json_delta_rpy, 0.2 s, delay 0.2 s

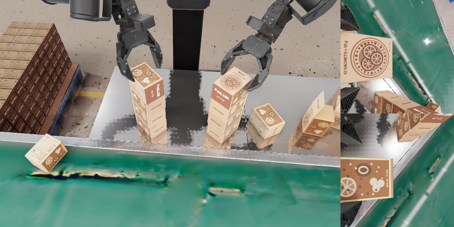R 413 -113 262, 30 29 -91, 68 -73 -1, 95. L 413 168 250, 53 -46 -71, -65 -76 1, 96. Camera 1001 39 859, -60 -7 -80, -10 99 -2

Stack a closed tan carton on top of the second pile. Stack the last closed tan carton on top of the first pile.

{"right": {"position": {"x": 16.4, "y": -39.7, "z": 15.3}, "rotation": {"roll": 0.5, "pitch": -1.8, "yaw": -5.5}}, "left": {"position": {"x": -12.8, "y": 16.4, "z": 16.5}}}
